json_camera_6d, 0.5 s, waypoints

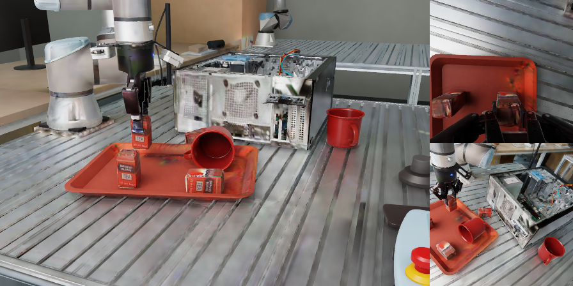R -161 -44 895, 1 94 34, 9 -34 94, 38. Camera 352, 0 -94 -34
{"arm": {"position": [-0.161, -0.044, 0.895], "rotation": [-0.995, -0.026, 0.092, 0.095, -0.340, 0.936], "gripper": 0.038}}

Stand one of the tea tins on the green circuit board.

{"arm": {"position": [-0.034, -0.205, 0.926], "rotation": [-0.979, -0.063, 0.196, 0.206, -0.335, 0.919], "gripper": 0.000}}
